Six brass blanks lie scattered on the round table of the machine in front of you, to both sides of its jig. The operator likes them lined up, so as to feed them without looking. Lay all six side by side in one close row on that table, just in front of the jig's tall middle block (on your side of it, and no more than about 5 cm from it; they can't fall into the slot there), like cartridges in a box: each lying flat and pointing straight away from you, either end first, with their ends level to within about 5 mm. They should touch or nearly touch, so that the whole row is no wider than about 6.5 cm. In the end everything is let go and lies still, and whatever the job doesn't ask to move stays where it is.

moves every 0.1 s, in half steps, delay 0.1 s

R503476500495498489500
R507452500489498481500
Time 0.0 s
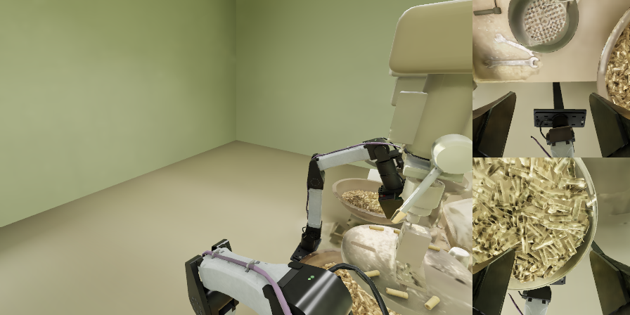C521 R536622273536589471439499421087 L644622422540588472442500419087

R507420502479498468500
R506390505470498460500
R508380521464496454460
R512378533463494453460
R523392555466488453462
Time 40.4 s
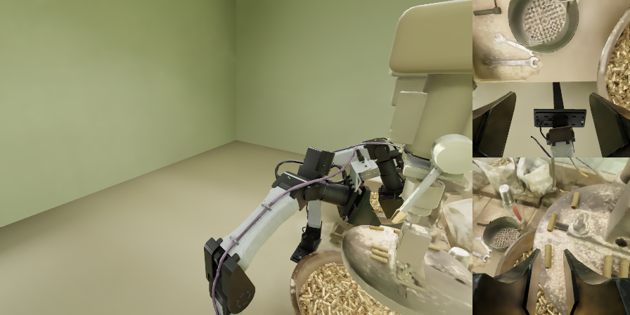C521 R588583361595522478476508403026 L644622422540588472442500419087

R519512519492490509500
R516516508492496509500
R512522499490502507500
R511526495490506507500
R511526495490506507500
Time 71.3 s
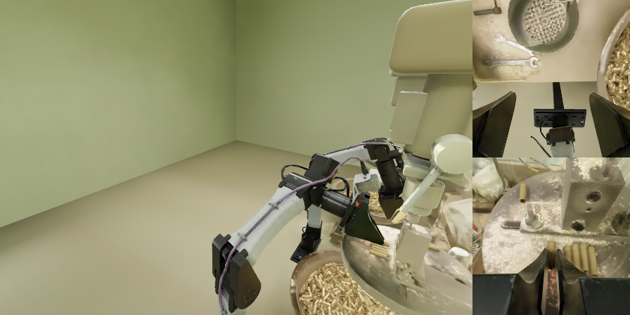C521 R585589348582522447446498416009 L644622422540588472442500419087

R502496503
R502496503
R502496503
R502496503
R502496503
R502496503
R502496503
R501498502
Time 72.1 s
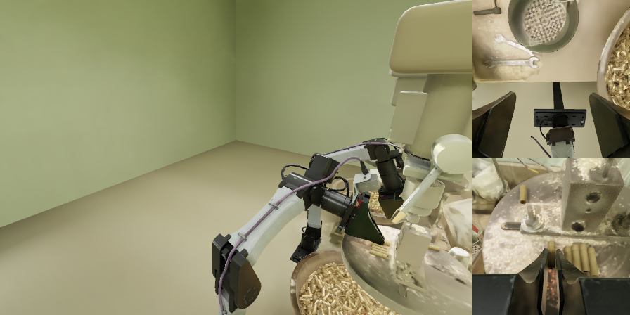C521 R585589349582522447446499416009 L644622422540588472442500419087

hold
hold
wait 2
R495498504
R490498507500496500492
R489498508
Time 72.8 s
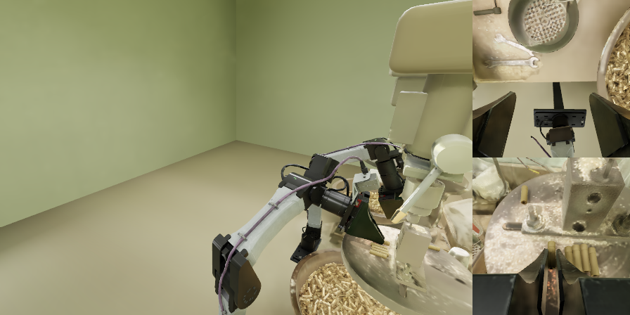C521 R585589349582521447446499416009 L644622422540588472442500419087

R491500502
R494500495
R494500492
R494498492
R494498492
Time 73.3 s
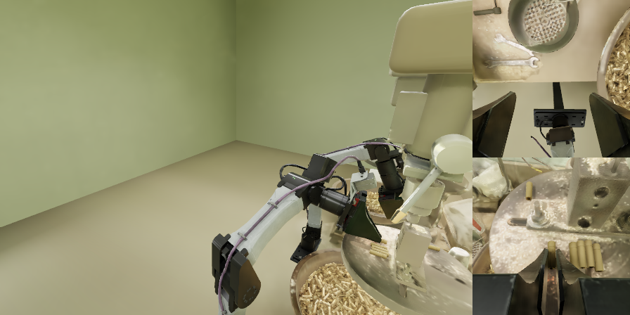C521 R585589351583521448447499415009 L644622422540588472442500419087

R494498492
R494498492
R494498492
R495498494
R498498497
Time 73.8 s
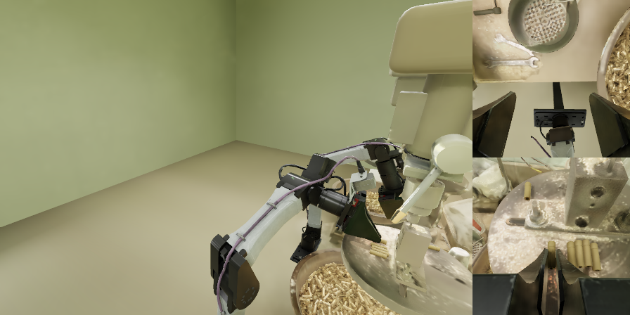C521 R584589350583521449447499415009 L644622422540588472442500419087

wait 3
R503500498
R506500498501502502493
R504500499
R503502500
R506506501
R506508501
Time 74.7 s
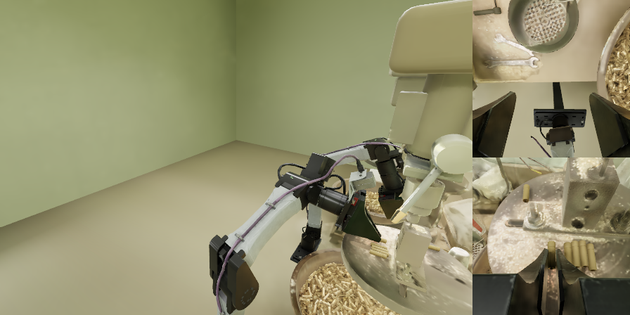C521 R584588350583521449447500415009 L644622422540588472442500419087

R506508501
R506506501
R506506501
R507506502
R505506504
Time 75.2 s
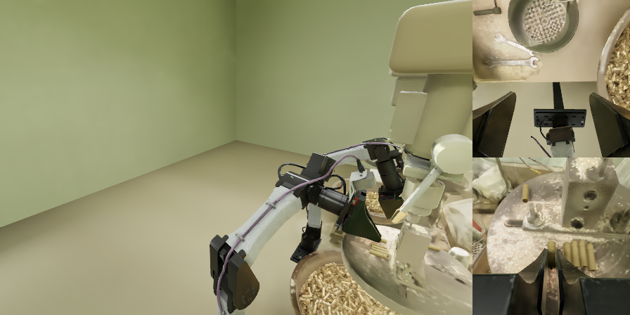C521 R584588349583521448447500415009 L644622422540588472442500419087

R504504502
hold
hold
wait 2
R500500500500498500514
R500502500500500500505
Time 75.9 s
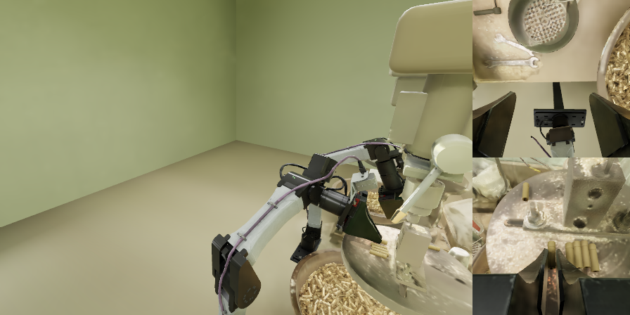C521 R584589350582522448447499415009 L644622422540588472442500419087

R500500500
R498498501
R498488504502498496500
R496478505505498494500
R490466503507498490500
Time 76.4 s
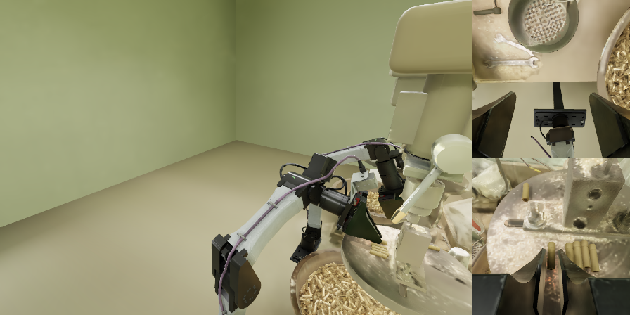C521 R584589350583522448447500415014 L644622422540588472442500419087

R483458500509498489500
R459478485505498496500
R439492471501500502500
R436500470
R430502469498498504487
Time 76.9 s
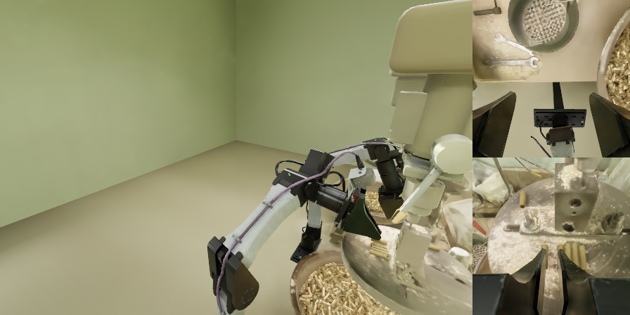C521 R581585347583521449447505415014 L644622422540588472442500419087

R437504474498498504487
R445508479498498504495
R451508481
R471514487495500504500
R485518493492500503500
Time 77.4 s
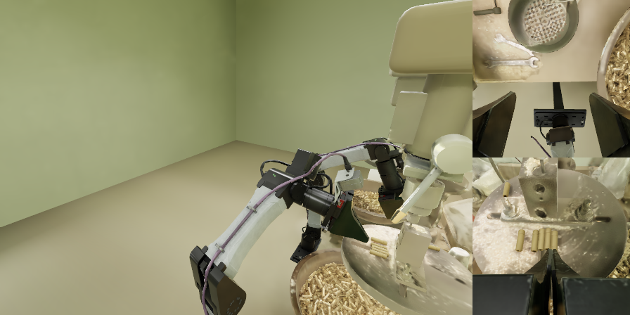C521 R571584343584523451448506415000 L644622422540588472442500419087

R497522500492500503500
R503518500494500502500
R503506500
R502504499496502498500
R502508499
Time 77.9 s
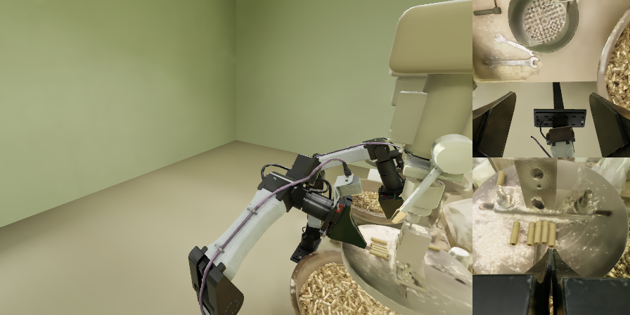C521 R571588343583524450448502414000 L644622422540588472442500419087

R502508499496502501500
R500504497
R499498496
R499498496
R499498496
R499498496
R499500496
R499498496
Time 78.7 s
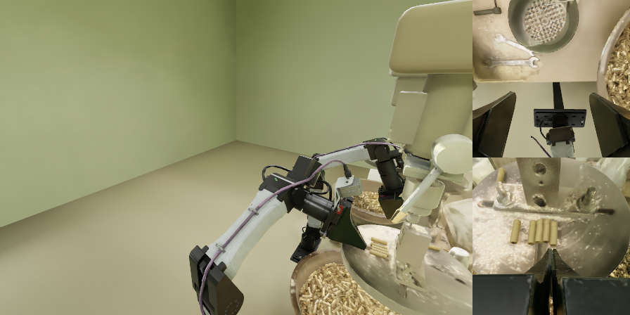C521 R572589344583524450448501414000 L644622422540588472442500419087

R499500496
R499498496
R498498497
R498494497
R498496497
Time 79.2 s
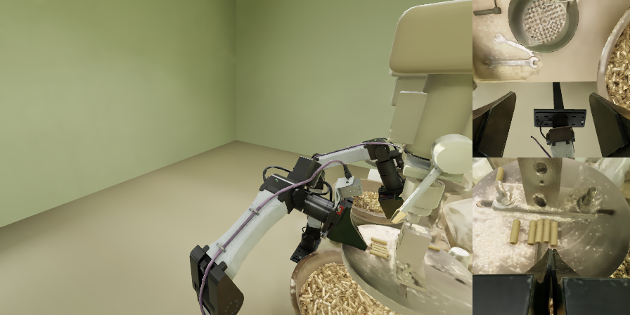C521 R572589344583524449448500415000 L644622422540588472442500419087

R496496498
R496498498
hold
hold
hold
